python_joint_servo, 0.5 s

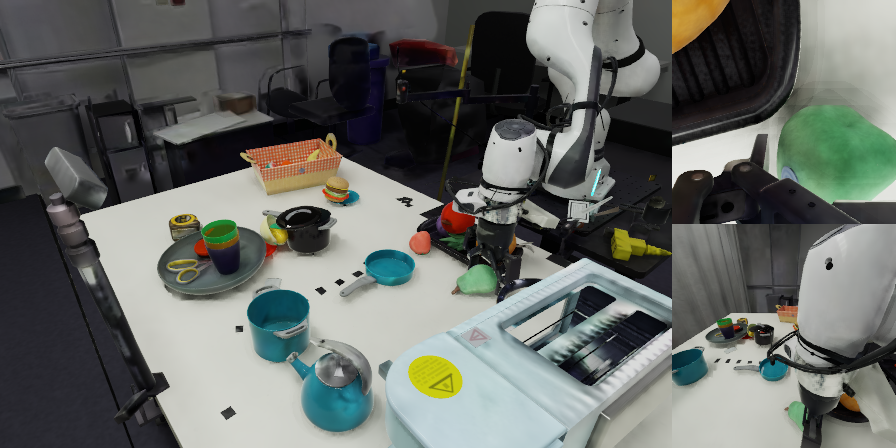R joints 5 29 6 -127 -8 156 33, 529 113 23, -1 -1 -100, 27 96 -1, 88. Camera 1254 546 622, -52 -69 -50, -80 60 -1
arm.servo_j([0.093, 0.505, 0.102, -2.217, -0.134, 2.725, 0.571])
arm.gripper.move(0.088)

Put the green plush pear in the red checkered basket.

arm.servo_j([0.088, 0.533, 0.099, -2.201, -0.143, 2.739, 0.557])
